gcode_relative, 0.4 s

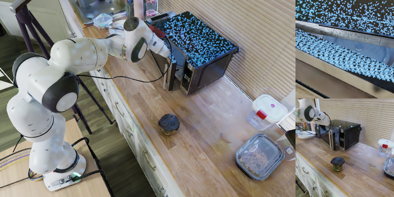R 678 200 231, 56 16 -82, 26 -97 -1, 0. Camera 178 -485 983, 30 49 -82, 85 -53 0

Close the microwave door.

G91 G1 X26.5 Y-8.0 Z-0.1 A0.0 B0.1 C-2.0 S0.0
